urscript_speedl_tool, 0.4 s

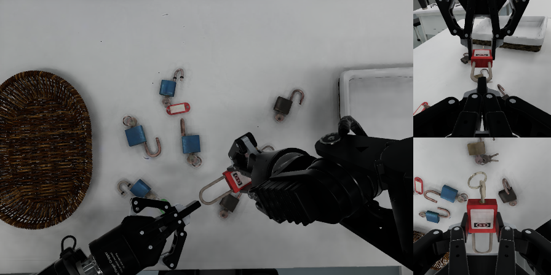R 43 578 1, -34 94 1, 47 17 -87, 38. L -35 567 -46, 80 31 51, 48 17 -86, 0. Camera 703, -2 99 12, 100 2 0

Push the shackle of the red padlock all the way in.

speedl(in_tool([0.001, 0.000, 0.000, 0.00, 0.01, 0.00]), a=5) # right
rq_move(255) # right
speedl(in_tool([-0.004, -0.001, 0.050, 0.00, 0.00, 0.00]), a=5) # left
rq_move(255) # left
